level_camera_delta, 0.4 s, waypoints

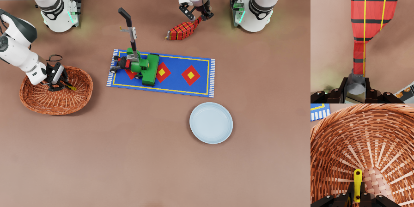R -448 1010 452, 38 92 -8, -32 5 -95, 14. L 245 942 819, 35 91 24, -57 0 82, 31. Camera 1039, -2 94 33, 100 2 0

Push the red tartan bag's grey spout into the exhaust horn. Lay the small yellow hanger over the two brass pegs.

R500419500500500500486 L501418500500500500470
